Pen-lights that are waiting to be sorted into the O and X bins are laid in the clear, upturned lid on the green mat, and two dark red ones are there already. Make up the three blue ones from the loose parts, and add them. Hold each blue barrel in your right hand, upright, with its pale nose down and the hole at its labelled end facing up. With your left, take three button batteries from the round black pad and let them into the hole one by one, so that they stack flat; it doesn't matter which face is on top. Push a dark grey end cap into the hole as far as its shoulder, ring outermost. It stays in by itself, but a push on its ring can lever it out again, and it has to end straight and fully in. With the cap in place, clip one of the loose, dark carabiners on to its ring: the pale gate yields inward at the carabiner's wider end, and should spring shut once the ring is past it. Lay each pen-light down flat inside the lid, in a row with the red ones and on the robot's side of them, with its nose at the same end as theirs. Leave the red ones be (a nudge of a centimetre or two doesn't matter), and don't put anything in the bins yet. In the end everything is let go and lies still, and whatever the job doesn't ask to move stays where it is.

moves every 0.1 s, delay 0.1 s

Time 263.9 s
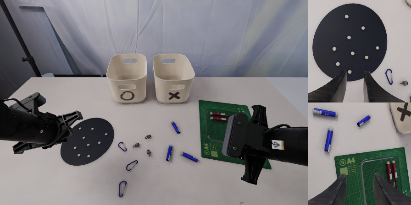C543 R550587306477578557525448582030 L441596312508589544584470545022

R484510506495480481495 L511514509483482490500
R484510506496480482500 L511514509483482491500
R485510506496480482500 L511515508483482491500
R485511506496479482500 L512515508483481491500
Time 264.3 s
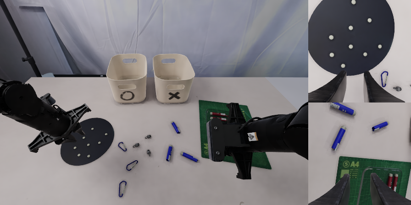C543 R544591308481586547496451587024 L445600315510595529571473565022

R485510506497478482500 L512515509483481491500
R484510506497478483500 L512514509483481492500
R484511506497478483500 L512514508483481492500
R484511507498478483500 L513515508483481492500
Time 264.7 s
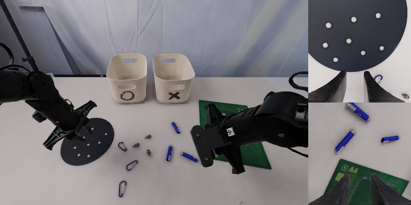C543 R538595309487591540468458585024 L449605319514598514554480582022

R484511507498478483500 L513515508483480493500
R484511507498478483500 L513515507483480493500
R484511507498478483500 L512515507483480493500
R484511507498478483500 L510521505486484494500
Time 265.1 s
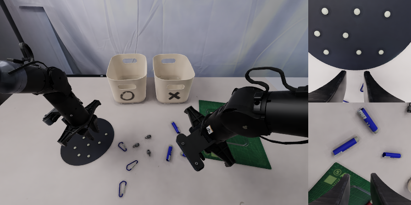C543 R532598312493594535442468575024 L453609323520598501534492594022

R484511507498477484500 L508527503489489496500
R484512507498477484500 L505520501494494498500
R484512507498477484500 L503510502497496499500
R484511506498478484500 L502503503500497499500
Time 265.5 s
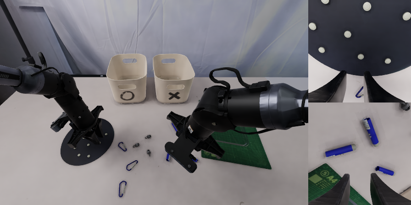C543 R526602314500595531422480559024 L455616323523597492524503597022

R487510506498481486500 L502501502
R490508505499484488500 L502501502
R495505503499489492500 L501501501
R497504503499491493500
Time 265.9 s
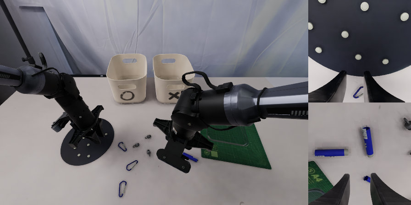C543 R521605315505595530410492542024 L455616323524597493523502597022

R496504503500492493500
R495505503500491493500
R495505503500491492500
R495505503499490492500
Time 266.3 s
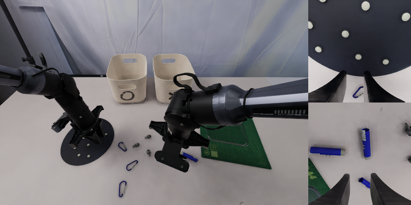C543 R519606316507595530406496535024 L456617323524597492522502598022

R496504503499492493500
R499503502500494495500
R501501501500497496500
R502501501500498497500
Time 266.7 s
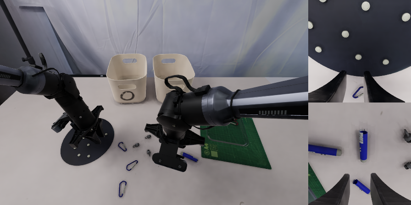C543 R517607316509595530404500528024 L456617323524597492522502598022

R502501501500498497500
R502501501500498498500
R502501501
hold
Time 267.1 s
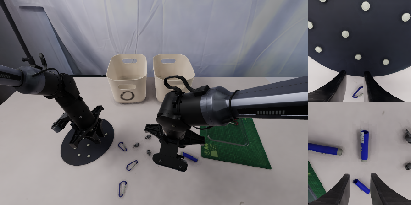C543 R517607317510595530404502527024 L456617323524597492522502598022

hold
R499511502
R497522504
R495531506
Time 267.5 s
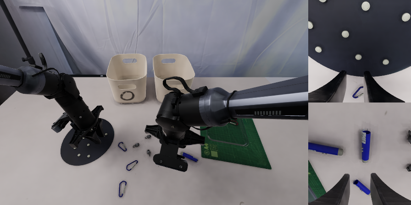C543 R518609317512595530403504526024 L456617323524597492522502598022

R494534507
R496529504
R498523503
R499518501
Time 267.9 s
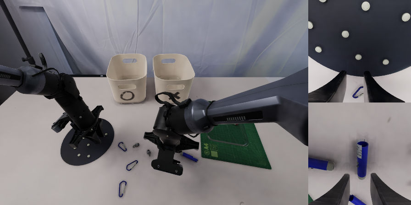C543 R516619319512595530403504525024 L456617323524597492522502598022

R499516501
R500511500
R500507500
R500504499500501501492
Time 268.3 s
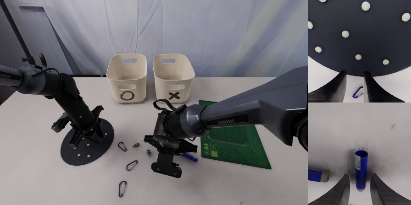C543 R516623319512595530403504525024 L456617323524597492522502598022

R500503499500501501492
R500502499500501501480
R500502499500501502483
R499502499500501502488
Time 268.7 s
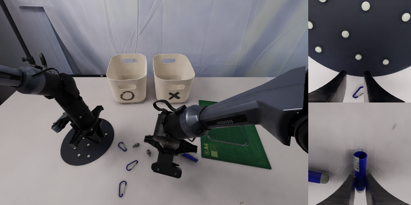C543 R516624319512594530403505525012 L456617323524597492522502598022

R500502499500501501488
R500487499500501501488
R500472499
R499465499
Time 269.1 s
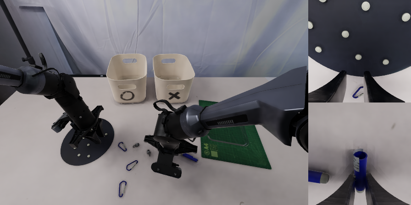C543 R516623319512594531403504525012 L456617323524597492522502598022

R495464499502502505490
R491468500504504510490
R489477500505507516490
R489485499506509520490
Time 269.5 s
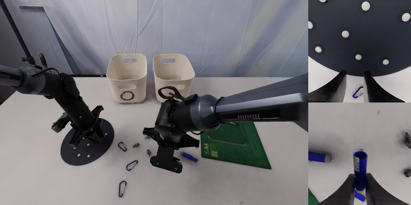C543 R515613319507594533404498527012 L456617323524597492522502598022

R488490499505511523490
R488491501505512524490
R488490503504512524490
R487490503503512524490
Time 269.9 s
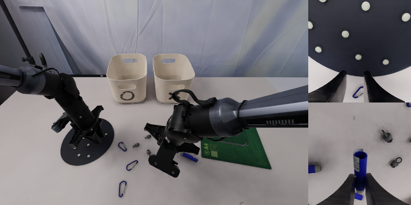C543 R512611318490592538411475538012 L456617323524597492522502598022

R487491503501512525490
R487491503500512525490
R487491503499511525490
R486490503498511525490
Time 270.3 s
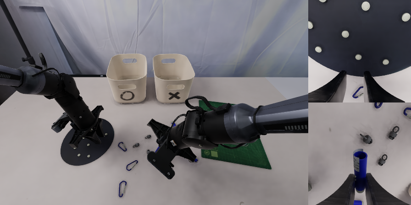C543 R508611317472587540426454549012 L456617323524597492522502598022

R486490503496511525490 L499506500
R486491503494512525490 L498512501
R487491503492512525490 L497517501
R487492503491511525490 L496519500
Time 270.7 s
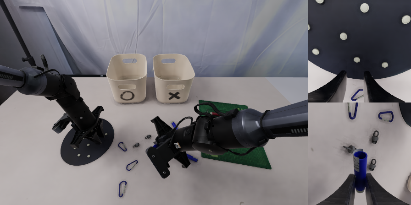C543 R504610317456580541446440559012 L455619324524597493521502598022

R487495501489510523490 L497517499
R488498501489510522490 L498515498
R489499501487510522490 L499509498
R489498501487509521490 L499505498
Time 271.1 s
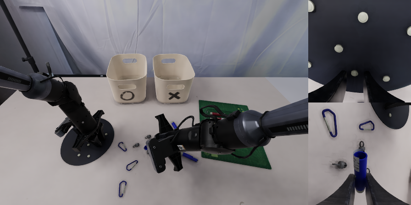C543 R500609317442572538468437571012 L455624324524597493520502598022

R489498502486509521490 L500504497499501500489
R489498501485508521490 L500504497499501500489
R490499501484508520490 L500505498500501500491
R490499501484508520490 L499505499
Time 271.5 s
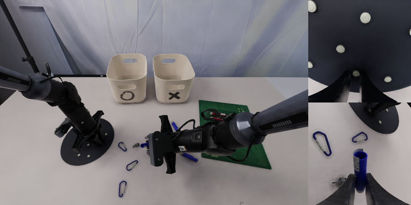C543 R496610317431564533489445583012 L454624324525597492520503598011

R490499501484507519490 L499505500500501501491
R490499501483507519490 L499505501500501501493
R491498501483506519490 L500491502501501501494
R491497502482506519490 L500478502501501501494
